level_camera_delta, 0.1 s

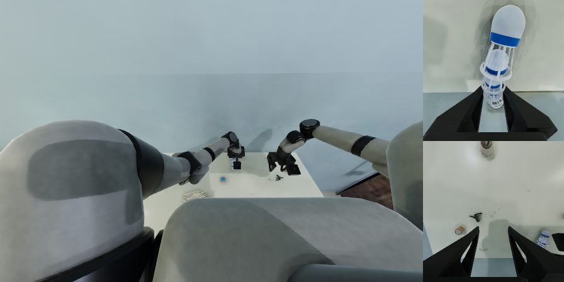R 329 542 322, -1 98 -22, -100 -2 -2, 56. L 143 635 482, 1 95 31, -100 0 4, 35. Base. Camera 655, -1 71 70, 100 1 0

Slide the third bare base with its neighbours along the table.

R495500496499498500501 L503491495501498500495 B500500500
